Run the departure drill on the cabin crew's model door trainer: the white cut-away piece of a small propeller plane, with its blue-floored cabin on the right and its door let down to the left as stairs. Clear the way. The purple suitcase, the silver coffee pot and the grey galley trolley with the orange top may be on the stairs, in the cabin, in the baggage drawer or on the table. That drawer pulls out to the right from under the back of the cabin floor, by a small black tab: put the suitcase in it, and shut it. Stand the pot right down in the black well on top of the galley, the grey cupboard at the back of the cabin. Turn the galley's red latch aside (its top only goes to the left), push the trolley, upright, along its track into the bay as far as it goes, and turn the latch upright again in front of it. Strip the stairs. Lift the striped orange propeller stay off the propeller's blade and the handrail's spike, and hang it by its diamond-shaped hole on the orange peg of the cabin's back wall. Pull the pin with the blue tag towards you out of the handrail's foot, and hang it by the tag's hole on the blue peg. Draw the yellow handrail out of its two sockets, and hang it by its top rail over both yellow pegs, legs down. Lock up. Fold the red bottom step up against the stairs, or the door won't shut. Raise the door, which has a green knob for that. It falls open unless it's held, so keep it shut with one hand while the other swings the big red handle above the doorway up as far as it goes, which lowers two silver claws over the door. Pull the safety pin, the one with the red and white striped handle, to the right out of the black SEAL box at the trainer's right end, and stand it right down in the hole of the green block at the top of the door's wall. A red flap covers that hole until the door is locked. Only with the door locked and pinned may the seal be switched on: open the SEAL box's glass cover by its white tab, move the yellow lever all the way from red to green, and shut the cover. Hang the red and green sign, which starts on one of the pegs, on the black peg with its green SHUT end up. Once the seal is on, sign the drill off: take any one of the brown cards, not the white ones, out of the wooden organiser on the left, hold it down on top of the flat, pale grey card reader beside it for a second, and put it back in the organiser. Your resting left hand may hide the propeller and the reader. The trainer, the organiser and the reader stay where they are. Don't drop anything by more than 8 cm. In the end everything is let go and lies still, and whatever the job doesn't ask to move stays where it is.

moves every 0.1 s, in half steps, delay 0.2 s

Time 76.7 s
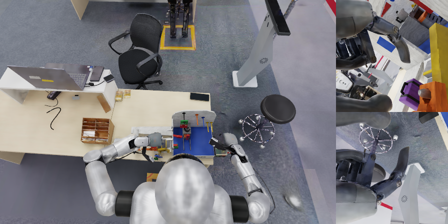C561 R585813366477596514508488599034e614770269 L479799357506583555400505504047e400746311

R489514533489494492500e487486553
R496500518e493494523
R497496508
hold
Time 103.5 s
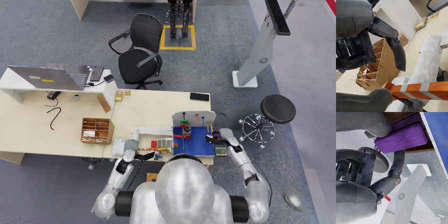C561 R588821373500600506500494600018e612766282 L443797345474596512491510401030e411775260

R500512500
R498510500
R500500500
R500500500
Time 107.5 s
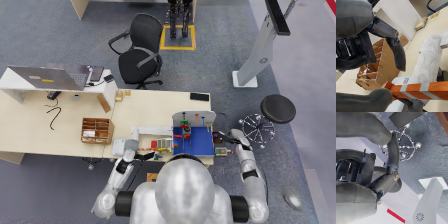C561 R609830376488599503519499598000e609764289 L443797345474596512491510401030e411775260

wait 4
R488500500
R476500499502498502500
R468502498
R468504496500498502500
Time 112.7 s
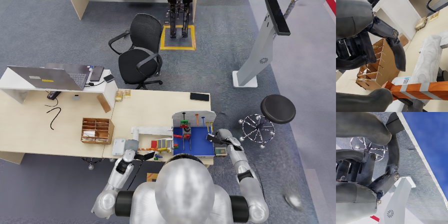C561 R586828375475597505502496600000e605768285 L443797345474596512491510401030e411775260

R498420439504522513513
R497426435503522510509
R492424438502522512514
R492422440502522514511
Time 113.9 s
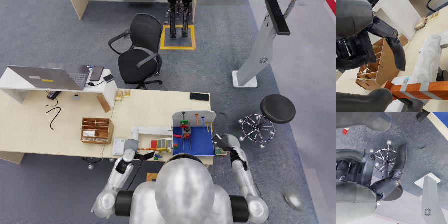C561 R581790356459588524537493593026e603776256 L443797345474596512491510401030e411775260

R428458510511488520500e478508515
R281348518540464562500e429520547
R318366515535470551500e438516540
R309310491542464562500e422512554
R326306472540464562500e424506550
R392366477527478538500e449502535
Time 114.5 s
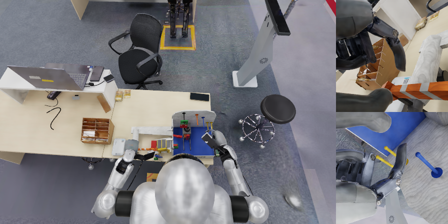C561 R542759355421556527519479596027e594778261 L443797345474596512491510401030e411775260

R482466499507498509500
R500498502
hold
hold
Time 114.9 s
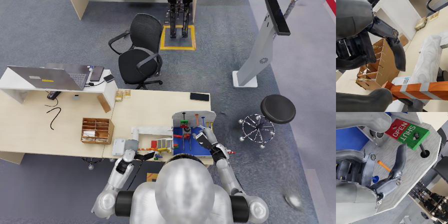C561 R534748353415545527516474595027e588778265 L443797345474596512491510401030e411775260

L498506502
L496512501
L496514499
L496514499
L496514499
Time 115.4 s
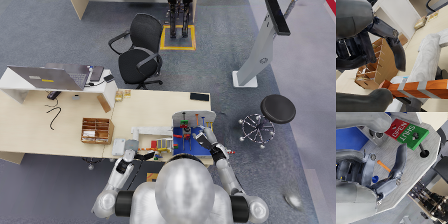C561 R534748353415545527516474595027e588778265 L443798345474596512491510401030e410775260

L496512499
L498508500
L500506500
L500506500
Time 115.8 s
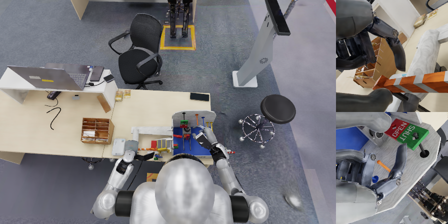C561 R534748353415545527516474595027e588778265 L442801345474596512491510401030e410775259

L500508500
L502510500
L502510500
L502508500
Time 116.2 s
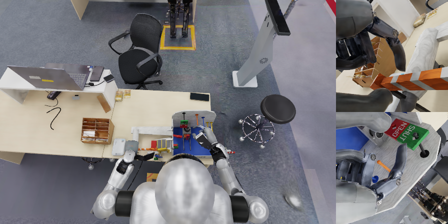C561 R534748353415545527516474595027e588778265 L442802345474596512491510401030e410775259

L502508500
L502508500
L502508498
L502504498
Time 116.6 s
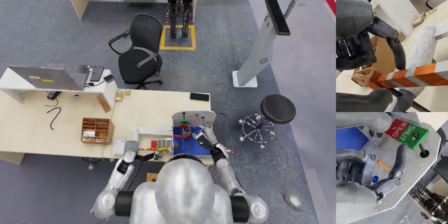C561 R534748353415545527516474595027e588778265 L442804345474596512491510401030e410775259

L502502500500500500486
L502502502500500500486
L503502505500500500479
L503500506500500500486
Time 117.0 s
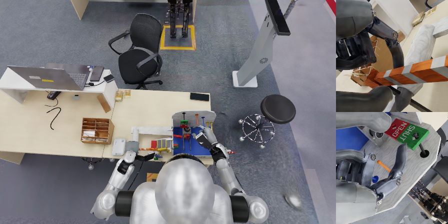C561 R534748353415545527516474595027e588778265 L443805345474596512491510401013e410775259

L501500504500500500494
L500500502500500500495
L500500500500500500495
hold
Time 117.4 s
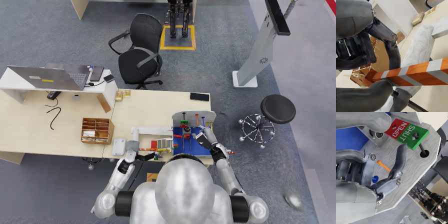C561 R534748353415545527516474595027e588778265 L443805346474596512491510401009e410775260

L498490500
L494480501
L490474503
L488474502
L490474501
L490472503
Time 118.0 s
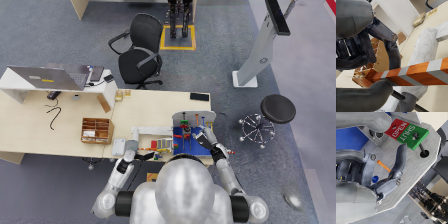C561 R534748353415545527516474595027e588778265 L441800346474596511491509401009e410775260

L492482503
L496492501
hold
hold
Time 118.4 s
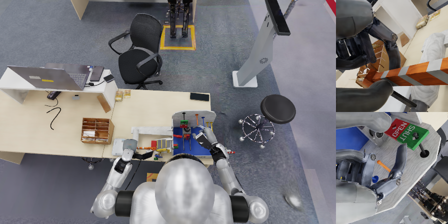C561 R534748353415545527516474595027e588778265 L440797346474596512491510401009e410775261

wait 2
L510490503503498494495e508502501
L537460511507496477495e530510504
L570422518513494453495e557520510
L588384520517492436495e581522515
L587360516520494428495e595520517
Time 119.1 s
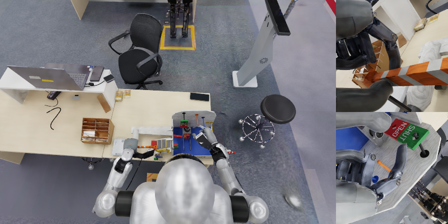C561 R534748353415545527516474595027e588778265 L448789348490598516496515401009e416777261

L576350509524496429495e598514518
L557360500523496437495e593508517
L537386495517496450495e577502515
L519428497510498469495e549500511
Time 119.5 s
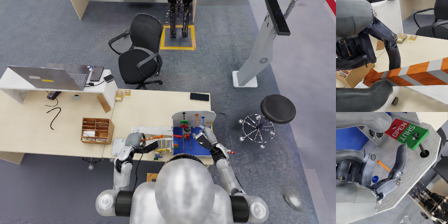C561 R534748353415545527516474595027e588778265 L463761349537588530509529405009e431780264

L506470499506500487495e522500505
L500494500
hold
hold
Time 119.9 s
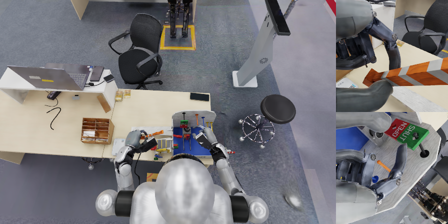C561 R534748353415545527516474595027e588778265 L466752348548581534514532406009e439780266

hold
L511498506500500498495e505500505
L542500518499506490495e510498516
L584500532499514480495e516496529
L620502539497520475495e521494539
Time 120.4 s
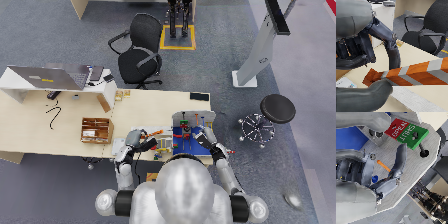C561 R534748353415545527516474595027e588778265 L469752350551579534514531406009e440779267

L642506536497522475495e524492546
L652510525497520477495e526490546
L650516513496520483495e524488544
L631520502495518489495e522488542
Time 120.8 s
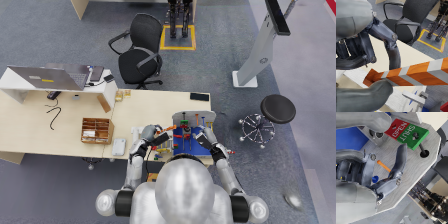C561 R534748353415545527516474595027e588778265 L499754358570568523506527404009e445778276

L602518496497512495495e518490533
L563512495498506498495e511492520
L527504498e505496509
L506502499
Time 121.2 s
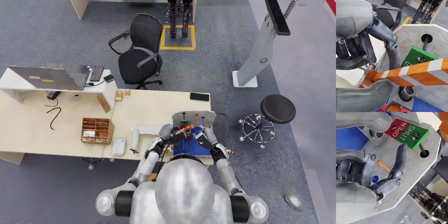C561 R534748353415545527516474595027e588778265 L516757357574565517500525403009e448776281

hold
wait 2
R484476498
R469454494
R468458496
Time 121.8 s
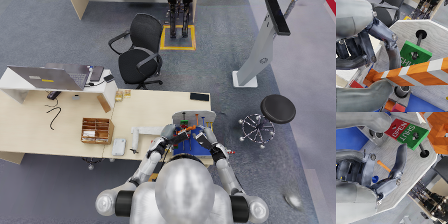C561 R532746353415546527516475595027e587778267 L517757357574565517500525403009e448776281

R480482499e463500503
R488498502e466502495
R488500500
R490500501
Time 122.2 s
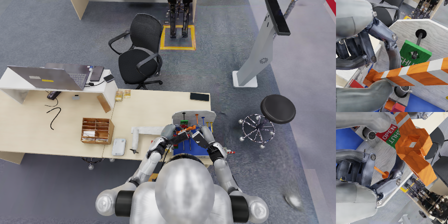C561 R528742353415546527516473595027e583778268 L517757357574565517500525403009e448776281

R490500501498498500500
R490500501
R490498501e476500497
R490498501e475500494
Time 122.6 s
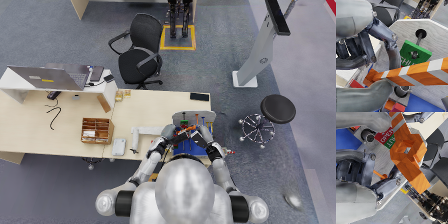C561 R526742353415546526515474595027e579778268 L517757357574565517500525403009e448776281

R488500500
R488502500
R492500501500500502487
R495498503500500502487
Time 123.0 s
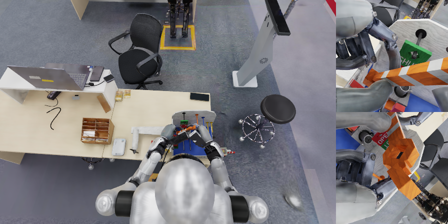C561 R524742354415546526515474595026e577778268 L517757357574565517500525403009e448776281

R497498504500500500477
R497496504500500500484
R500498502500500500495
R500498502500500502495
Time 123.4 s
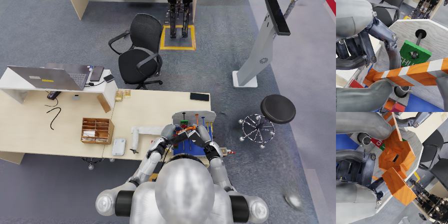C561 R524742354415546526515474595008e576778269 L517757357574565517500525403009e448776281

R500498500500500502495
hold
L500500500500502500523
L500500500500502500523
L500500500500500500516
L498500502500498500505
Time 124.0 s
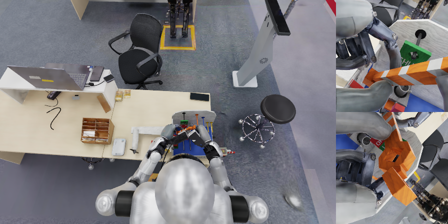C561 R524742354415545526516475596008e576778269 L517757357574565516499525403023e448776281

hold
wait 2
L494496499
L488494498
L484494498
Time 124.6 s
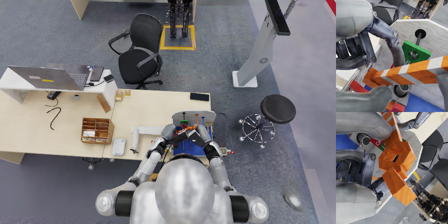C561 R524742354415545526516475595008e576778269 L517757357574565517500525403024e448776281

L484496498
L486496496
L488498496
L492498499e507502491
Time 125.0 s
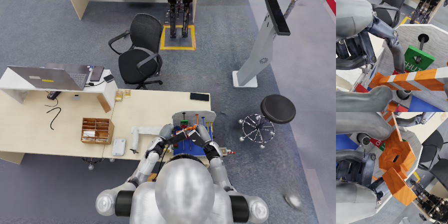C561 R524742354415545526516475595008e576778269 L514755357574565517500525403024e447776281

L492498499e510500489
L494496497
L492496497
L492496499
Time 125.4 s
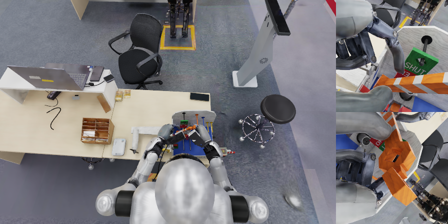C561 R524742354415545526516475596008e576778269 L512755356574565517500525403024e447777280

L492498499
L492498499
L492498497
L492498499e507500491
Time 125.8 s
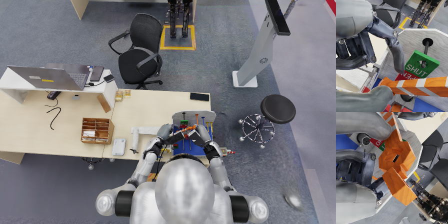C561 R524742354415545526516475596008e576778269 L511754356574565517500525403024e447777279

L490500499e509500491
L492496497
L492496497
L496498499
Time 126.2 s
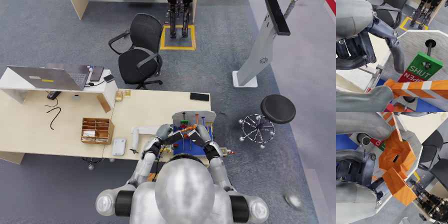C561 R524742354415545526516475596008e576778269 L509754356574565517500525403024e448777278

hold
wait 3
L491508495498502498500e489504492
L471528480494504487500e468512467
L439552463491504477500e441518433
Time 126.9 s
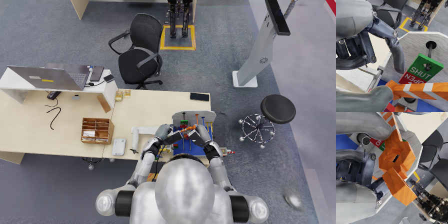C561 R524742354415545526516475595008e576778269 L509754355575565516500525403024e445778275

L411566445488502470500e419516404
L395564431486500468500e405504388
L387552426488496470500e401490385
L395536429493494475500e410476396
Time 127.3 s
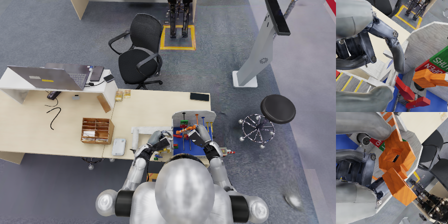C561 R524742354415545526516475595008e576778269 L493763345588547510502518402024e433779262

L416520440497496481500e427472417
L447512460497498490500e455478449
L478506483e481490477
L495502495
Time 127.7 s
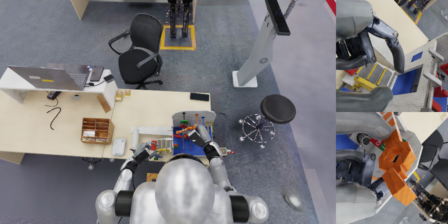C561 R524742354415545526516475595008e576778269 L476768334593534511507514401024e419776246

hold
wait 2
L500504502e500500500
L499522506498500498500e501502504
L498550512494500497500e501502508
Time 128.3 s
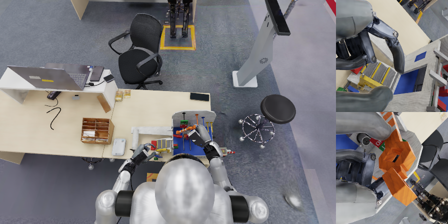C561 R524742354415545526516475595008e576778269 L476768333594533512507515401024e417775244

L498572514492502497500e500504514
L494586513492502497500e499504518
L490596511492500497500e499504520
L487600506492500497500e499504520
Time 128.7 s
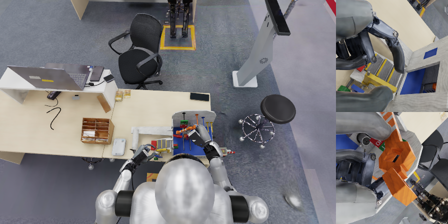C561 R524742354415545526516475595008e576778269 L474781336594532510507510401024e417776246

L484596500492500499500e499504520
L480588495494500499500e497504520
L481576493494500499500e497502518
L485556494e500502514
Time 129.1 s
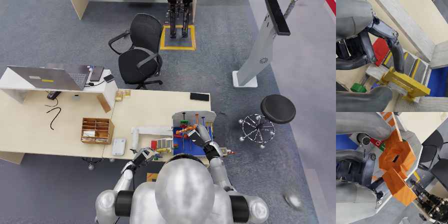C561 R524742354415545526516475595008e576778269 L471801336595530509507506400024e417776250

L490532497e501502508
L496514499e499500504
hold
hold
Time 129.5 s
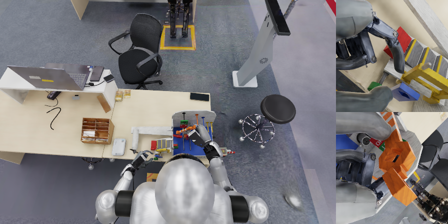C561 R524742354415545526516475595008e576778269 L468809335595530508507504400024e417777252

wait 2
R516514498501502494496e515502494
R559542494499504480496e551506479
R607570485495508463496e594506461
R631578472495510453496e616498450
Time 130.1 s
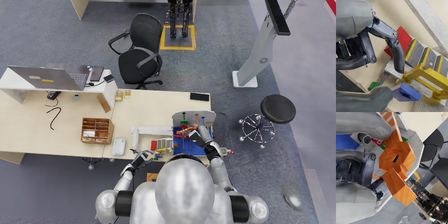C561 R529745354417549527516474595008e581778266 L469809335595530508507504400024e417777252

R620566466496506453496e612490449
R581544473497502467496e578488464
R534520487498500486496e537492483
R507508495
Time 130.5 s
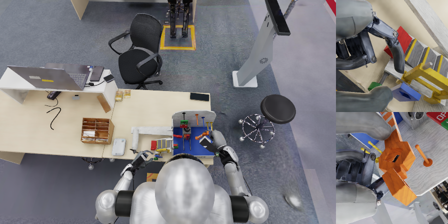C561 R551756349436571530513472595008e597778260 L469809335595530508507504400025e417777252

hold
hold
hold
hold
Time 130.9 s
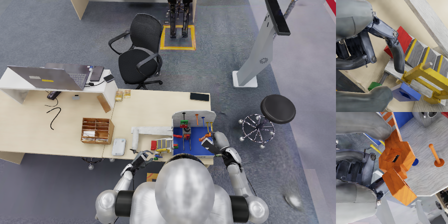C561 R552757348437572529512472595008e600777260 L469809335595530508507504400025e417777252

R497510510499500494496e494500511
R489532535492500483496e483502538
R481552566484498471496e466498572
R474558583481494463496e454492595
R470548583481492461496e452484600
R472532569485494466496e458480587
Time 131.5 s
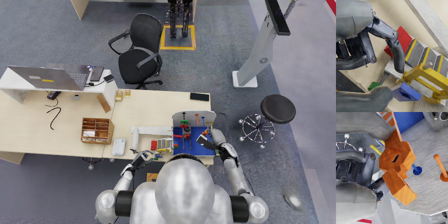C561 R549769358453586519505481598008e595776268 L469809335595530508507504400025e417777252

R481512546491496479496e469484560
R489498521497498492496e486492528
R495494507
hold
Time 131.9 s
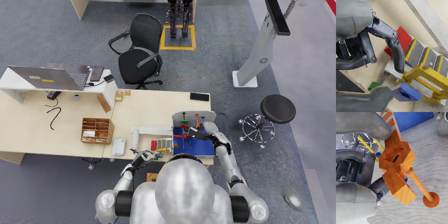C561 R546774368467594510499489599008e590774280 L469809335595530508507504400025e417777252

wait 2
R499500506
R497500508
R497498510500502500496e467502501
R497498510e460504500
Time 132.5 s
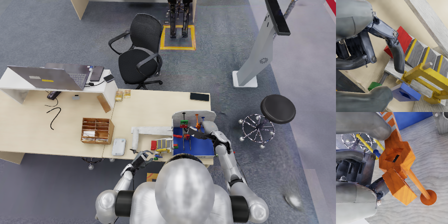C561 R546774369469594511500489599008e587774282 L469809335595530508507504400025e417777252

R491500507
R495502505
R501500508
R501498510e477498505
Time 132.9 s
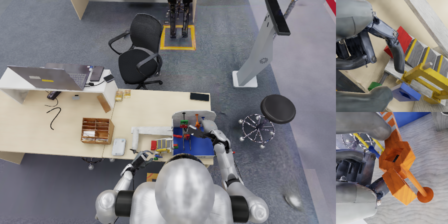C561 R545774370468594510500489599008e584774282 L469809335595530508507504400025e417777252

R500498512e473498504
R500500500500500500496
R500500500
hold
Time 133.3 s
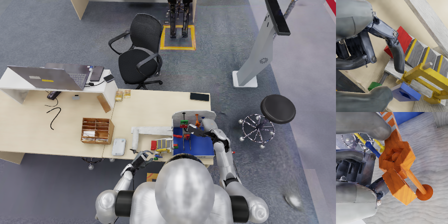C561 R545774372468594511500489599008e581774283 L469809335595530508507504400025e417777252

hold
hold
hold
R499498504500502502496
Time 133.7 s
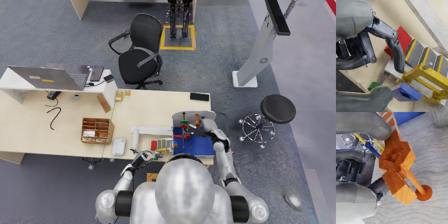C561 R545774372468594511500489599008e581774283 L469809335595530508507504400025e417777252

R499498506
R499498508
R499498510
R499498510e487496506
R499498508e485498504
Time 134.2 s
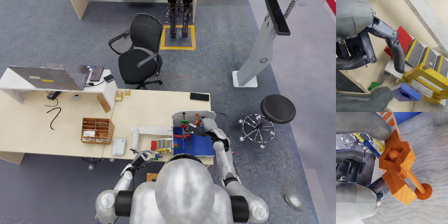C561 R545774373468594511501489599008e580773284 L469809335595530508507504400025e417777252

R495502505
R497504506
R499504506
hold
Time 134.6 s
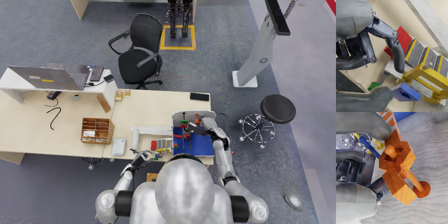C561 R545774375468594511501489599008e579773284 L469809335595530508507504400025e417777252

hold
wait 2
R500500500500502502523
R500500500500502502523
R498500498500500500515
